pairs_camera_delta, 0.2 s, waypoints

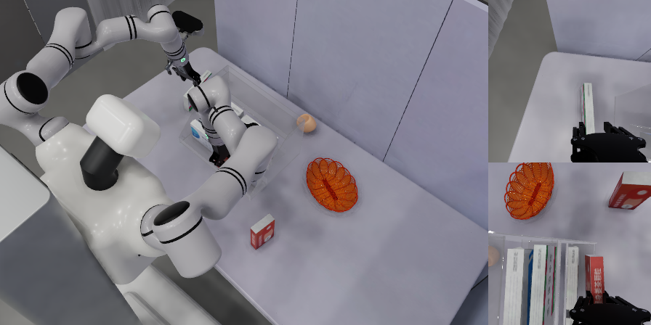R -52 -5 1424, 11 45 89, -64 71 -28, 20. L -168 -256 1567, 12 30 95, 84 48 -26, 41. Camera 1315, -1 -53 -85

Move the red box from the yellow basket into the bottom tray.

R: position x=+0 y=-2 z=+3 rotation rx=+0.5 ry=-0.1 rz=+0.7 grip=-5 | L: position x=+0 y=+0 z=+0 grip=+1
